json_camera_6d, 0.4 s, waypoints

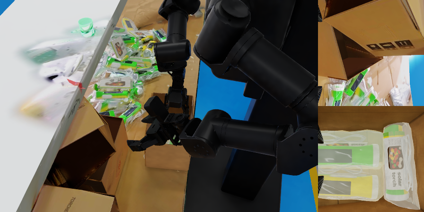R 70 67 1238, -3 79 62, -99 -11 10, 53. L -96 92 1007, -72 8 69, 47 -67 57, 95. Camera 1082, 0 -65 -76
{"right": {"position": [0.070, 0.067, 1.238], "rotation": [-0.148, 0.608, -0.780, -0.989, -0.112, 0.101], "gripper": 0.053}, "left": {"position": [-0.096, 0.092, 1.007], "rotation": [-0.508, -0.740, -0.440, 0.475, -0.667, 0.574], "gripper": 0.095}}

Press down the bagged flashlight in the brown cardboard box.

{"right": {"position": [0.056, 0.005, 1.164], "rotation": [-0.150, 0.600, -0.786, -0.988, -0.113, 0.102], "gripper": 0.053}, "left": {"position": [-0.096, 0.092, 1.007], "rotation": [-0.509, -0.741, -0.439, 0.475, -0.667, 0.574], "gripper": 0.095}}
